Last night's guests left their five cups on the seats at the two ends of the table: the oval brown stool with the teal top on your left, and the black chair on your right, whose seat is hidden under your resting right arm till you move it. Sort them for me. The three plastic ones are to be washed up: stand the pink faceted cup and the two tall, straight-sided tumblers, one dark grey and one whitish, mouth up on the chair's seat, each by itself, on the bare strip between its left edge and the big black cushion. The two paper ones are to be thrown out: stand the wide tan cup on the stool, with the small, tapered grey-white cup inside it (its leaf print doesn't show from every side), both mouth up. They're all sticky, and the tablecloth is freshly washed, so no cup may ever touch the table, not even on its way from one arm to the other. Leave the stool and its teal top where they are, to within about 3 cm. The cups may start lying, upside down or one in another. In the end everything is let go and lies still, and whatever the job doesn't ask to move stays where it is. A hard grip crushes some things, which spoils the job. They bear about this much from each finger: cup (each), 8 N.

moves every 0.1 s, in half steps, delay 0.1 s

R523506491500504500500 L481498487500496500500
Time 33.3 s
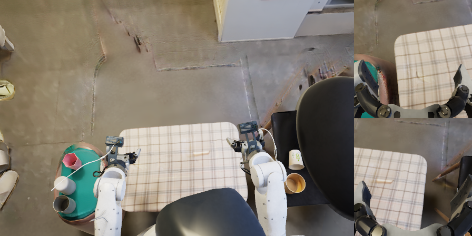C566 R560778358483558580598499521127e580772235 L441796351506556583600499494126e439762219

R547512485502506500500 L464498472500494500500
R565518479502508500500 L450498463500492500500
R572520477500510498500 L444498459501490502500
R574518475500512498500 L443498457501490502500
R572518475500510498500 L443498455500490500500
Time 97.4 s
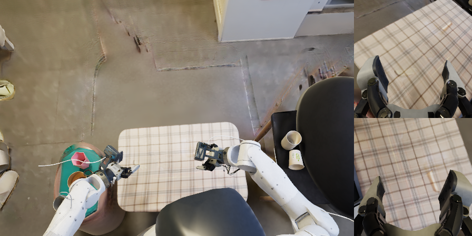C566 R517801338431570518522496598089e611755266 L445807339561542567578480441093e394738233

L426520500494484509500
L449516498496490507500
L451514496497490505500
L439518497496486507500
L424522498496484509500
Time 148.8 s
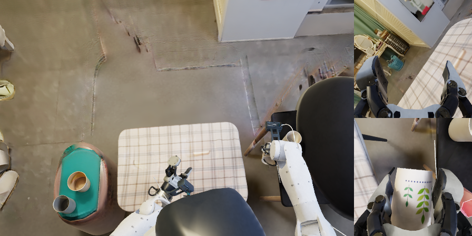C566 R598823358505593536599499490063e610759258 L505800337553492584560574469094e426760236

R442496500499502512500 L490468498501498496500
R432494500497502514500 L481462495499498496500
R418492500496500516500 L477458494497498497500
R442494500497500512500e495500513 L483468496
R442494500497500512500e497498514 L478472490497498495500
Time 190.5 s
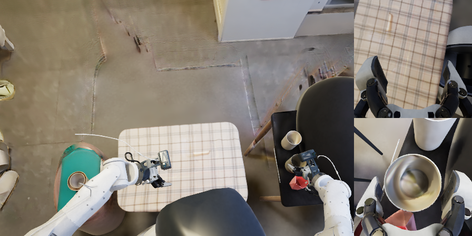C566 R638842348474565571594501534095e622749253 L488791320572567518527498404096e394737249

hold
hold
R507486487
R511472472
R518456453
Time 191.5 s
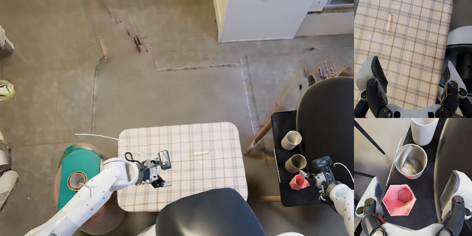C566 R644823334474564572594501533095e635730237 L488791320572567518527498404096e394737249

R496504493
hold
hold
hold
hold
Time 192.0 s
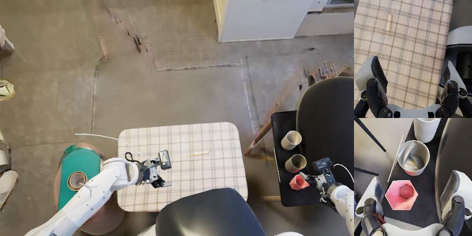C566 R643824333474565572594501534095e636728236 L488791320572567518527498404096e394737249

hold
hold
hold
hold
hold
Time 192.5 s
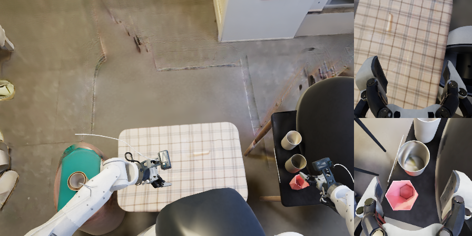C566 R643824333474565572594501534095e636728236 L488791320572567519527498404096e394737249

hold
hold
hold
hold
hold
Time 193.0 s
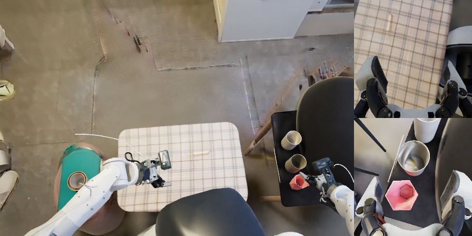C566 R643824333474565572594501534095e636728236 L488791320572567519527498404096e394737249

done
